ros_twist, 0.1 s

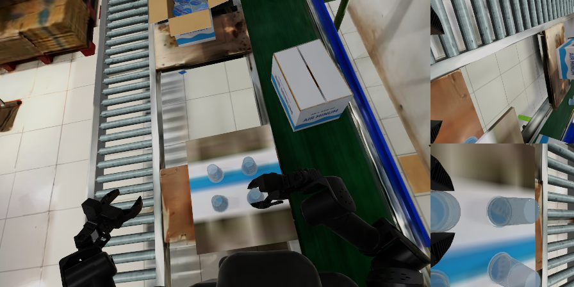R 305 -6 151, -3 69 -72, 100 4 -1, 51. L 368 443 185, 76 -31 -56, -37 -93 1, 94. Camera 160 -2 1032, 38 12 -92, -9 -98 -16

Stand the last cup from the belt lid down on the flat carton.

right_twist: {linear: {x: 0.000, y: 0.000, z: 0.000}, angular: {x: 0.00, y: 0.00, z: 0.00}}
right_gripper: {position: 0.028}
left_twist: {linear: {x: 0.000, y: 0.000, z: 0.000}, angular: {x: 0.00, y: 0.00, z: 0.00}}
left_gripper: {position: 0.094}
